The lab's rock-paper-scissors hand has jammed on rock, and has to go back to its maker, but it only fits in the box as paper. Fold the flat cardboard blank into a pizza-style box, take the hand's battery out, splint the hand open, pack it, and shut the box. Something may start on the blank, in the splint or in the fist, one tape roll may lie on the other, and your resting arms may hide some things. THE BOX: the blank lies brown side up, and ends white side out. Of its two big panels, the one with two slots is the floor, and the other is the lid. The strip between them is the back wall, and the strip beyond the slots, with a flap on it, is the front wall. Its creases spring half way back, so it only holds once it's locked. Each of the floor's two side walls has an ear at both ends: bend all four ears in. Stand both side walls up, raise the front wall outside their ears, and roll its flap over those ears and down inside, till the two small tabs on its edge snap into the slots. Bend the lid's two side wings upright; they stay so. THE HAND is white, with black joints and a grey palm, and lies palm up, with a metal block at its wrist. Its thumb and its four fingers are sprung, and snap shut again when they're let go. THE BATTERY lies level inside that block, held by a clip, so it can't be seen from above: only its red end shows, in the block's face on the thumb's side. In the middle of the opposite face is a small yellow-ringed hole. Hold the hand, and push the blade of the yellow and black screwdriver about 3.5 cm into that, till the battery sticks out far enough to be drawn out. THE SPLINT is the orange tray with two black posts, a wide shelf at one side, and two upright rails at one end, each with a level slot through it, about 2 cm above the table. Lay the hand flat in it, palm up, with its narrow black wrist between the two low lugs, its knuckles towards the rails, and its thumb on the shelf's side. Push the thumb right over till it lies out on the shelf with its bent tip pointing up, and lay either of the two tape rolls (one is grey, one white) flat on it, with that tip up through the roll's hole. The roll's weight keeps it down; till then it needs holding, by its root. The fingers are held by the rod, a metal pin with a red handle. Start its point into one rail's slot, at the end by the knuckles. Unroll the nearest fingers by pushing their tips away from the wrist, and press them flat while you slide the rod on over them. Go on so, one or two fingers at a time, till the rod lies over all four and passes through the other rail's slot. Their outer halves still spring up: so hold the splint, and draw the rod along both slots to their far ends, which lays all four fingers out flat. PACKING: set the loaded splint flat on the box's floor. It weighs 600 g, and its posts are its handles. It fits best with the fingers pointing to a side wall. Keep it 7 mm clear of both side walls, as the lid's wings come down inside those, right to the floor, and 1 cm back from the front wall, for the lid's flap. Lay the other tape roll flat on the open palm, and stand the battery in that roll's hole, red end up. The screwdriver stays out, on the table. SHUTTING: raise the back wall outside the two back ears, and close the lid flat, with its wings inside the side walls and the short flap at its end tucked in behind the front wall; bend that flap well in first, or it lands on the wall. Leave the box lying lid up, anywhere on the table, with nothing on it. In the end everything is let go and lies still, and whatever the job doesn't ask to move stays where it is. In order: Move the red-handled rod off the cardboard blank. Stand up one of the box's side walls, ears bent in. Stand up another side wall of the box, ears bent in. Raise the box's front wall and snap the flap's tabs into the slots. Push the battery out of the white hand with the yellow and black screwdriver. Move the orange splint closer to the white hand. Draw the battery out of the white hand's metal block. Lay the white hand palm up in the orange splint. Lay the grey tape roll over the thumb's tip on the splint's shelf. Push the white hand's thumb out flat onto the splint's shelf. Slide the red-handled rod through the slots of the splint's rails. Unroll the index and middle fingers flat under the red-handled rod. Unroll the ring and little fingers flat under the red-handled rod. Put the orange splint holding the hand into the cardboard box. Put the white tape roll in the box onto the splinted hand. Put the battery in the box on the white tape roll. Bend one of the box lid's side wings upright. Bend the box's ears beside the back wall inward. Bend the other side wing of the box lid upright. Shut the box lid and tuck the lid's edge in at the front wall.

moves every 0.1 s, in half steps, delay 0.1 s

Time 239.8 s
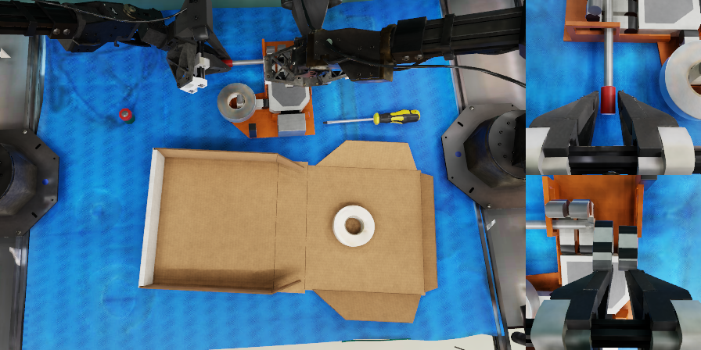C578 R520682343501595532600496508010 L481687345573569499504494400013

R494494530
R494496530
R494496530
R494496530
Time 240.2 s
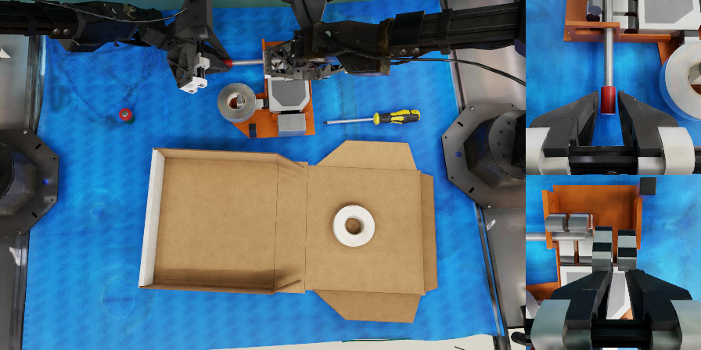C578 R520682346502595532600495508010 L481687345573569499504494400013

R492496531
R492496531
R494498530
R494498530
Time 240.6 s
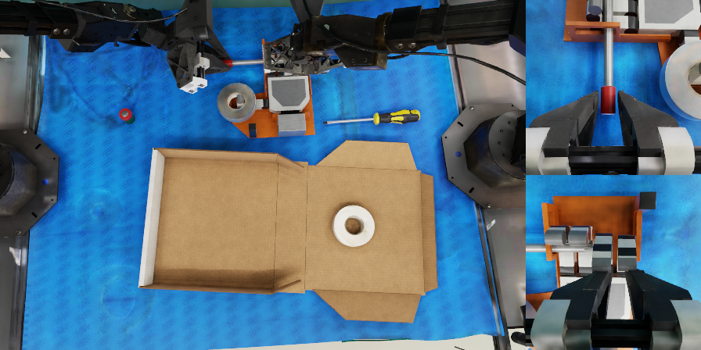C578 R520683349502595532600495508010 L481687345573569499504494400013

R494500530
R492498531
R491500529
R493500528
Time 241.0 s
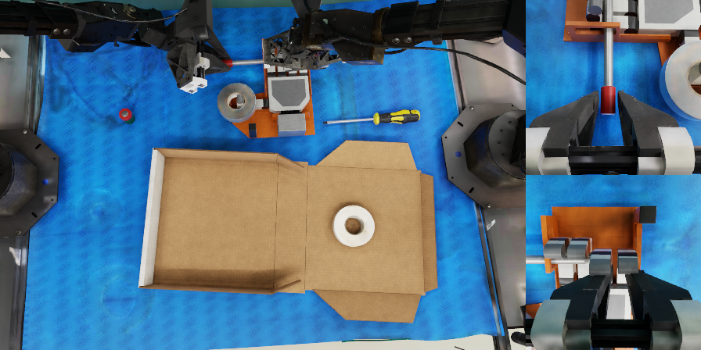C578 R520684351502595532600495508010 L481687345573569499504494400013

R493500528
R494500530
R494500530
R492496526
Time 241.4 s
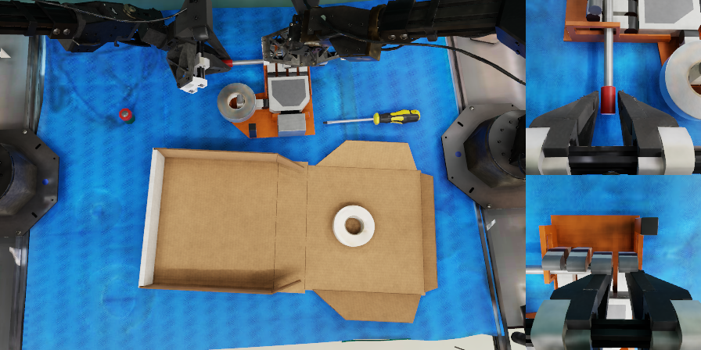C578 R520685354502595532600495508010 L481687345573569499504494400013

R494498525
R492500526
R494502530
R496502531
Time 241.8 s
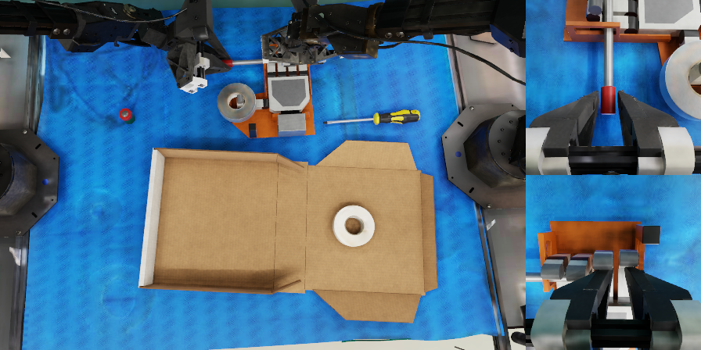C578 R519687355502595531600495508010 L481687345573569499504494400013

R494502530
R494500525501502502505
R500500500500500500505
R500500500
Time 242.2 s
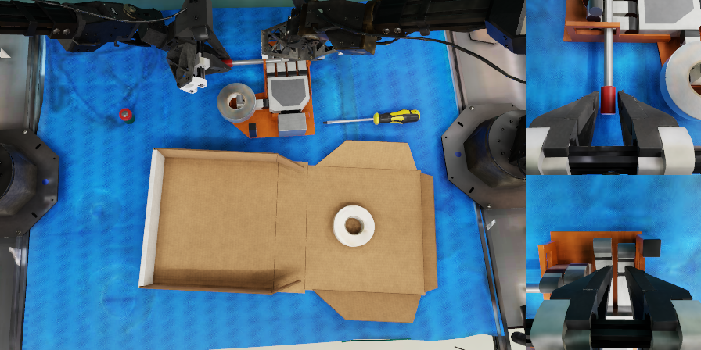C578 R519687357502595532600496508011 L481687345573569499504494400013

hold
R503500503
R500500506
R501500510
R502498512
R501498515501502502500
R500498517
R499496520
R500496519
R499496520
R499496520
R500498517
R499498515
R499498515
R499498515
R499498515
R499498515 L507498502
R499498515 L513500500
R499498515 L515498501
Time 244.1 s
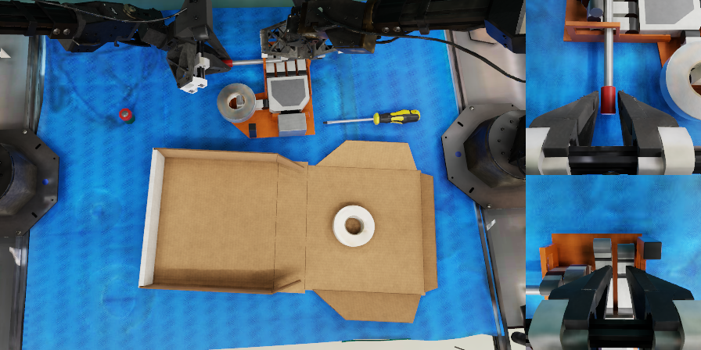C578 R519687358501595532600496508012 L481687345573569499504494400013

R499498515 L520500501
R499498515 L522498503
R499498515 L522498501
R499498515 L523500500
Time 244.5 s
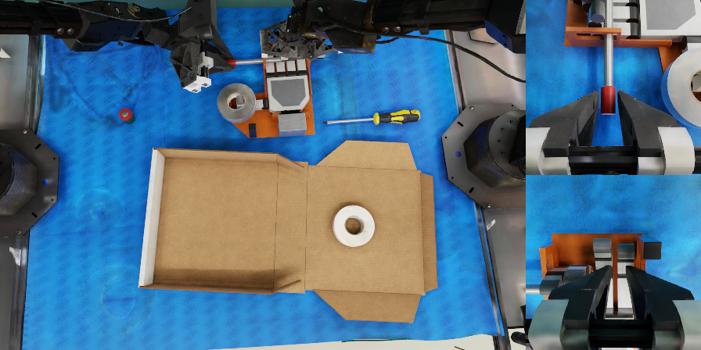C578 R519687358501595532600496508012 L482687345572569499505494400013

R499498515 L524498502
R499498515 L522498501
R499498515 L522500501
R499498515 L523498500
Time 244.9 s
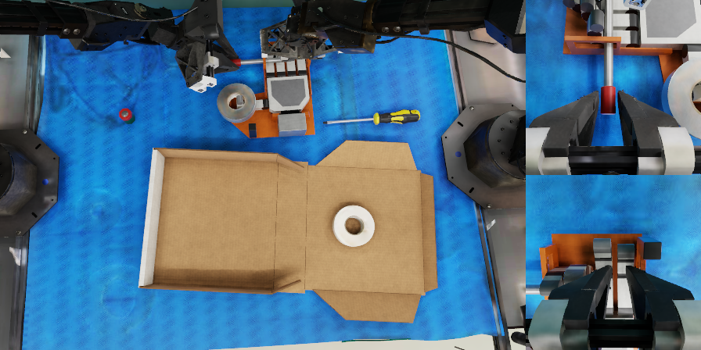C578 R519687358501595532600496508012 L485687345572569499504494400013

R499498515 L522498501
R499498515 L522498501
R499498515 L523498500
R499498515 L523498500
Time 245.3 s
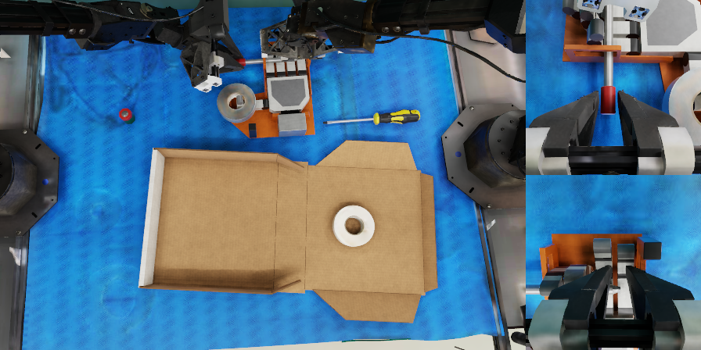C578 R519687358501595532600496508012 L487687346572569499504494400013

R499498515 L523500500
R502498512 L523498500
R501496510 L522498501
R502498506 L523498500
